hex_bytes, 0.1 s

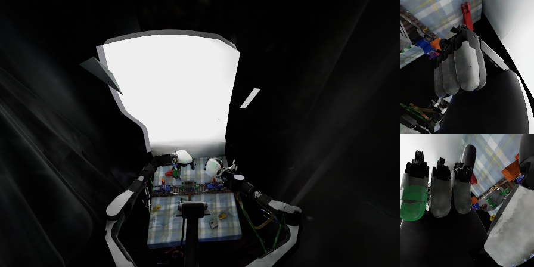R 76 1066 613, -3 99 16, 83 12 -54, 60, tips 51 120 67, 60 37 74, 27 85 -6, 44 78 -15, 57 75 -29. L -118 1054 584, 40 77 -50, 71 9 70, 90, tips 32 -132 74, 37 -16 84, 19 -77 4, 34 -75 -9, 48 -74 -22. Camera 1183, -2 77 64, 100 3 0

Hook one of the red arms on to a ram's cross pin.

8427E98128017988C52FB7FD8138017FE7ED803800800800800800800800800800800800800800800800000800800800800800800800800800800800800800800800
